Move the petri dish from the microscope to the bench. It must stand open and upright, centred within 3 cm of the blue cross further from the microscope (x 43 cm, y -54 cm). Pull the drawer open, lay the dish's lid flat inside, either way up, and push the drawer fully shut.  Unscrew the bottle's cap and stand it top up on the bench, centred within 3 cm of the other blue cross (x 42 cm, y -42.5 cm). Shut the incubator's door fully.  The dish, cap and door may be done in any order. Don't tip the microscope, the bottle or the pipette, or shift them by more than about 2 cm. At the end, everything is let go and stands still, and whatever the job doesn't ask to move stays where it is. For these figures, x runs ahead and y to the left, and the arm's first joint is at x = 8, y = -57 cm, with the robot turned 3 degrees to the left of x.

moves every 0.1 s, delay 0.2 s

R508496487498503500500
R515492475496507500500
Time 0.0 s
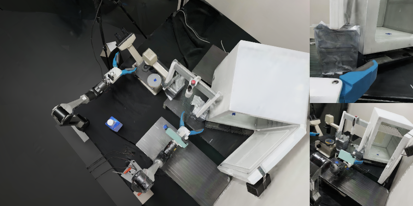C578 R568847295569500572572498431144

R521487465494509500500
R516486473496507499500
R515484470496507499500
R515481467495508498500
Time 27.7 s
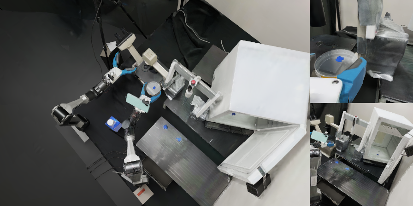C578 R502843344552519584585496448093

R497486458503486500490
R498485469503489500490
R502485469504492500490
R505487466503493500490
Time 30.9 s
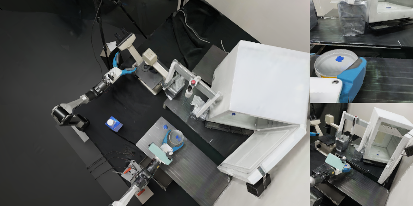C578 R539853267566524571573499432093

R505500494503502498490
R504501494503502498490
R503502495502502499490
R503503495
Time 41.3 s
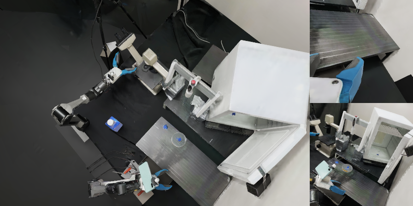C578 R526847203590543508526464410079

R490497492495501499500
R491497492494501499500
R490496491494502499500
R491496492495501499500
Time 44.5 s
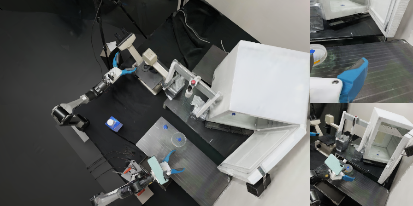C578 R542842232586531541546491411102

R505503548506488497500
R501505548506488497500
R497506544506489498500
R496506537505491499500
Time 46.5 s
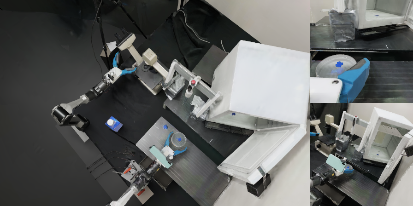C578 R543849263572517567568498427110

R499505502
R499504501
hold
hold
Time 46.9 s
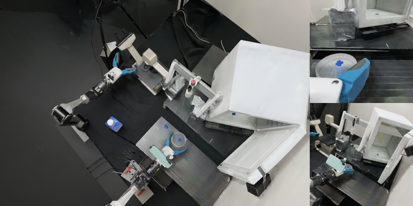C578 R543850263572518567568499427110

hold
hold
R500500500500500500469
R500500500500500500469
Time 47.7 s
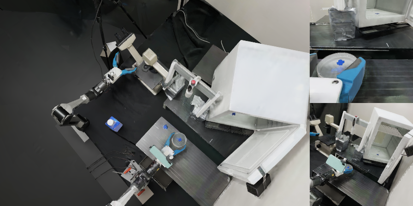C578 R543850263572518567568499427088

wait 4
R500489500
R500478500
R503469485498504501490
R506465469496508502490
R505474456495512502490
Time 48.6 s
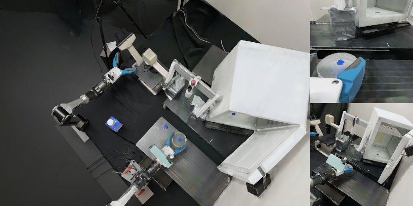C578 R543850263572520567568499427088

R502487452494513503490
R499498451494513503490
R498499464495509502490
R495498465496509502490
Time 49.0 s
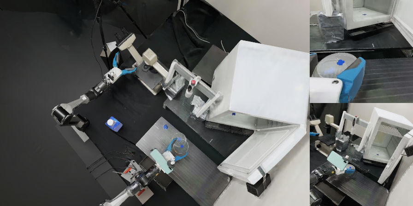C578 R545841251578525557560497420088

R492498462496510502490
R490498455496512502490
R492498465497509502490
R488499466496509502490
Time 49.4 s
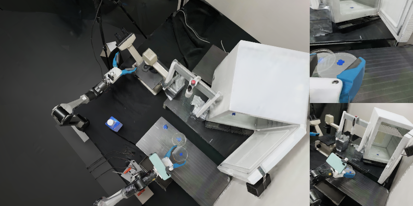C578 R544842241582530549553494415088

R485500463494510501490
R482500457493511501490
R485500469494508501490
R481501472493506501490
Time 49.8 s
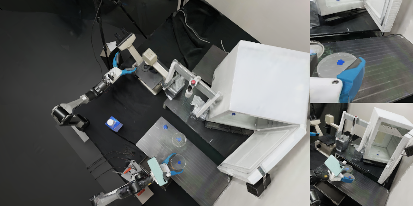C578 R540844227587535536541490409088

R479501467490507500490
R475502461487508500490
R481501471490506500490
R481501473488505499490
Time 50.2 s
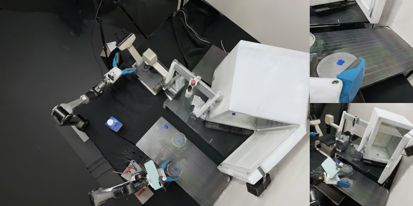C578 R536845218588538527535485408088

R480500474487505499490
R479499473485504499490
R483499482489502499490
R484499486491501500490
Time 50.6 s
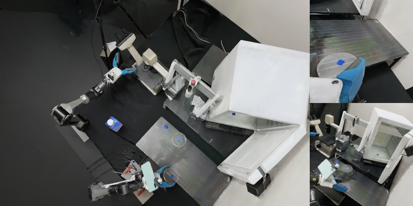C578 R529846208590541514528471408088

R485499487492502500490
R485498487492502500490
R486499488492502499490
R488499491493501499490
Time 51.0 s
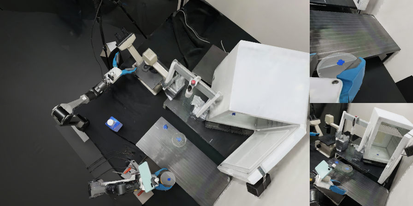C578 R525847203590543509526463411088

R489499492494501499490
R489498493494501500490
R489497493494501500490
R490497494495501499490
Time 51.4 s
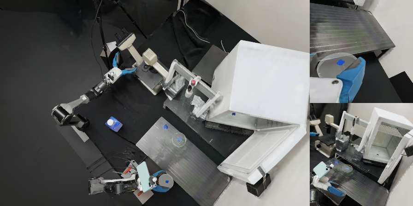C578 R523847200590544504525458413088

R493498497497500499490
R495498499
R496497500
R496497500
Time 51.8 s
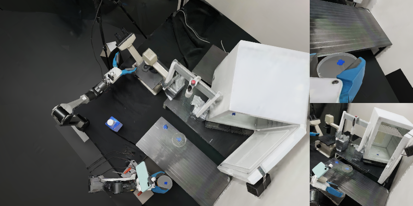C578 R521847199590544501524454414088

R496497500
R497498500
R498499500
hold
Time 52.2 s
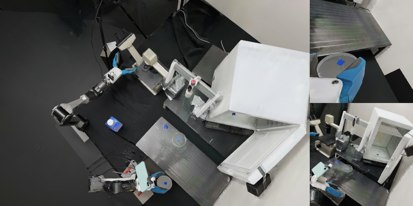C578 R520847198590544501524453415088

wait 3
R500508502500498502490
R500515503499497504490
R501520504499497505490
R501522503499498506490
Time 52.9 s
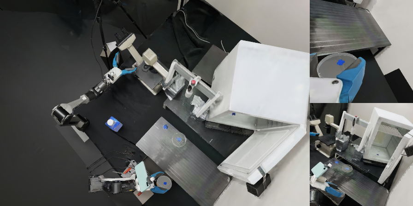C578 R520847199590544501524453415088

R501520503499498505490
R500516503499498504490
R500515503499497504490
R500515504500497504490
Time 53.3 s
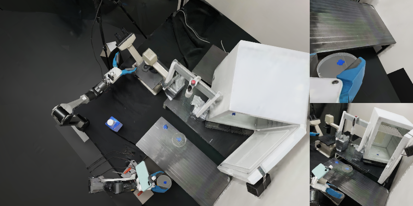C578 R520851199588547502527453416088

R500515504500497504490
R500514503500498504490
R500511502500499503490
R500509501
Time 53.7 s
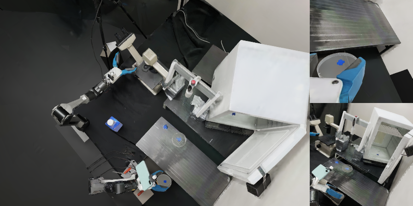C578 R520854200587549505531453417088

R500508501
R500507501
R500506501
R500506501
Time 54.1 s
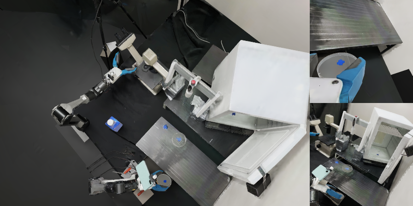C578 R520855200586550505532453417088

R500505501
R500503501
hold
hold
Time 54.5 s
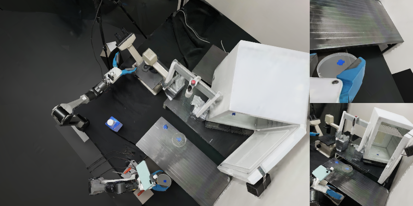C578 R520857200586551505532454418088

hold
R500500500500500500514
R500500500500500500513
R500500500500500500509
hold
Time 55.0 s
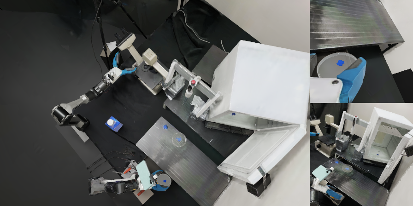C578 R520857200586551505533454418091

hold
hold
R500485493502506496500
R500469486505513492500
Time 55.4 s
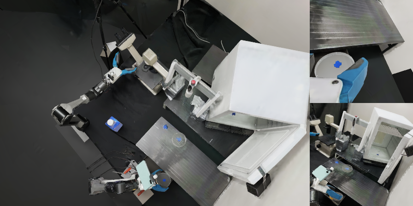C578 R520857200586551505533454418100

R499470487511516493500
R499478492516516494500
R499490497519515497500
R499496499520515499500
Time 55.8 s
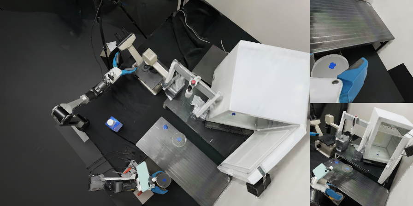C578 R520851198588547499521458412100

R499497500521515499500
R500497500521515499500
R501497502521514499506
R502497502521514498506
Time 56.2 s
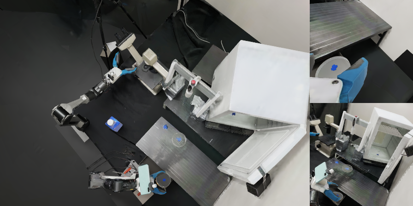C578 R520851197588547494506478403100

R505496502522514497509
R508495502522514496506
R511493501522513495511
R512492501522513494509
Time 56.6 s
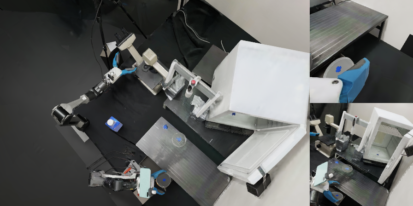C578 R520851198587548492491500400109

R513491500522513494513
R514491499522513494509
R514491499522513494513
R514491498522513494509
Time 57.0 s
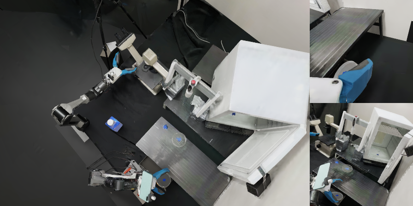C578 R523850199589545491479524405125

R514491496522513494513
R514490496522513494509
R510500503515505498505
R505510510508498502500
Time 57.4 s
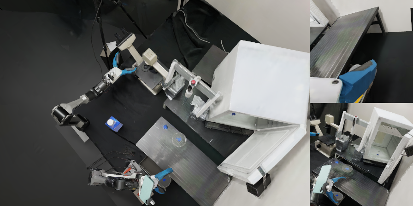C578 R526848200590542491469547417141

R500516518503491505500
R497515522501487505500
R494513527501484505500
R493511528501483504500
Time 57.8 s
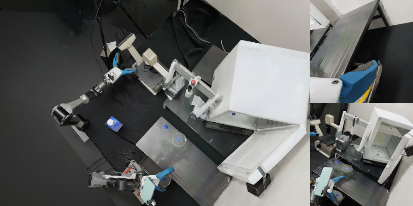C578 R528849202590543495470555422143

R495507519501489503500
R493488519501488499500
R490471521502486495500
R492472517502489495500
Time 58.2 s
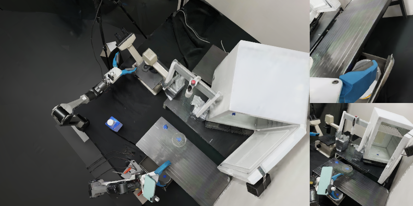C578 R526852211588546513484554417143

R496481508502495496500
R500493500
R500496499
R500496499
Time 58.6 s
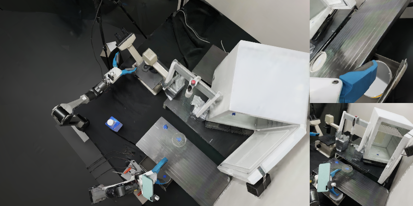C578 R523846216588542524496555416143

R501496499
R501496499
R500496499
R500497499
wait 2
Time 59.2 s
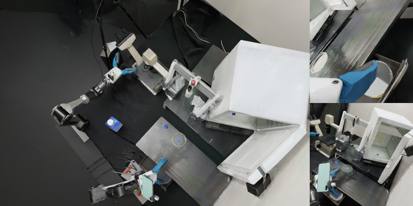C578 R523846216588541524496556417143

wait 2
R503501487499508501500
R506500475500515501500
R506500466500521501500
R505501464500523501500
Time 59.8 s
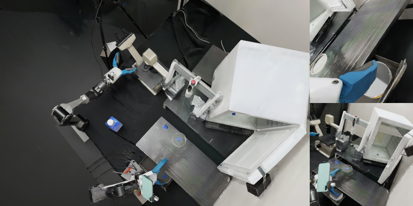C578 R524845216588541522495556417143

R502501463500523502500
R499501464500523502500
R497503465500522502500
R496506465500523502500
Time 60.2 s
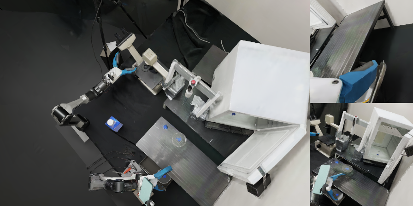C578 R525845202591542496471556422143

R498520475501516505500
R501534484502510508500
R503534494502504508500
R508525507501495504500
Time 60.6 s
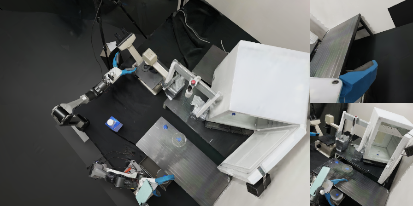C578 R524847192586545476452555431143

R514514519500488500500
R517506531500481497500
R517500536500478495500
R516498541500477494500
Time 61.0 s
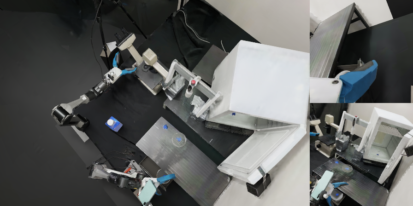C578 R526855194585549480453553430143

R515497541500478494500
R511498530500484496500
R511498528501486496500
R511497526502488497500
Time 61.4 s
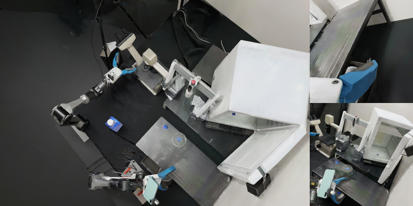C578 R530855203589545498470554421144

R512497525502489497500
R509497519502492497500
R508497517502494497500
R507498515503495498500
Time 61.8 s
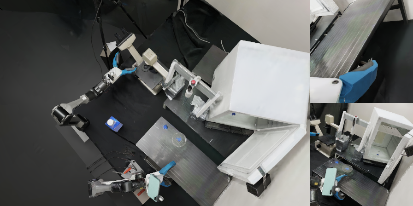C578 R534854211589543511484553417144

R507498515502495498500
R506498516502494498500
R506498515502494498500
R506498515502494498500
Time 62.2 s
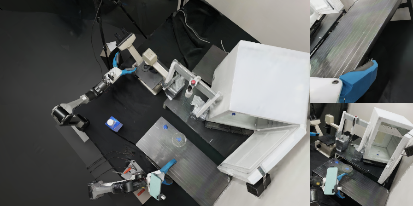C578 R535854214589542515488554417144

R505498514502495498500
R504498510503497499500
R503498507502498499500
R503498507503499499500
